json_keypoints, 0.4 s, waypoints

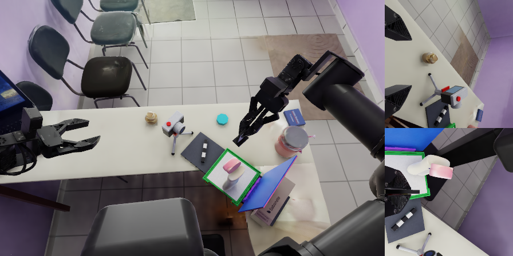R 390 -249 256, -40 50 -77, 77 63 1, 6. L 431 250 219, 51 -64 -57, -78 -62 0, 71. Camera 81 -72 919, 45 -2 -89, -4 -100 0
{"right": {"points": [438.3, -308.5, 348.6, 380.0, -256.8, 256.4, 400.2, -240.3, 256.6]}, "left": {"points": [370.3, 327.1, 288.1, 395.9, 221.8, 219.5, 466.9, 278.1, 219.4]}}

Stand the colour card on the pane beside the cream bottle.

{"right": {"points": [400.6, -322.8, 244.5, 337.4, -276.9, 152.8, 351.1, -262.4, 152.8]}, "left": {"points": [370.1, 327.1, 287.9, 395.3, 221.4, 219.3, 467.4, 278.7, 219.3]}}
